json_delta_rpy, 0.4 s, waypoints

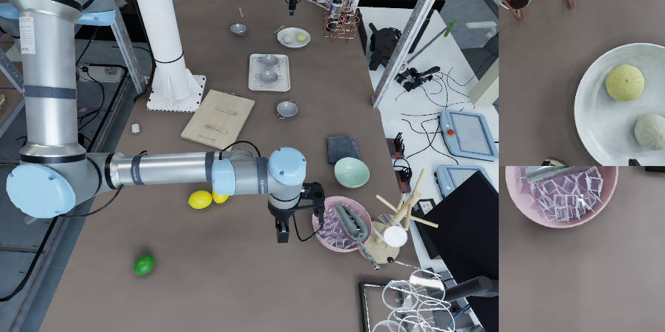R 489 -784 221, 4 2 -100, 7 -100 -2, 88. L 577 588 136, 4 0 -100, -24 -97 -1, 68. Camera 413 -1129 1003, -3 57 -82, 100 6 1

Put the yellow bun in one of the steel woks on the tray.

{"left": {"position": {"x": 50.9, "y": -65.8, "z": -40.4}, "rotation": {"roll": 0.2, "pitch": 2.2, "yaw": 0.0}}}
